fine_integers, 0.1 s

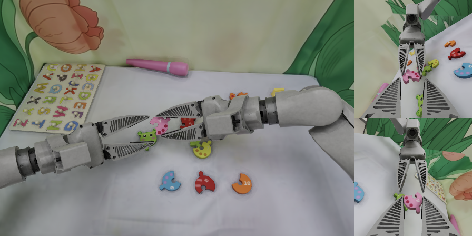R 539 48 86, 9 90 -43, 75 22 62, 44. L 523 96 83, 47 -83 -30, -76 -21 -61, 58. Camera 268 -11 562, 52 5 -85, 5 -100 -3
53949,4816,8573,-10498,-21361,-14019,4447,52268,9558,8350,15197,-18221,17190,5799

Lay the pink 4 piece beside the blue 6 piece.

53949,4816,8573,-10503,-21348,-14036,3021,53172,8639,7946,15302,-18169,17229,5900
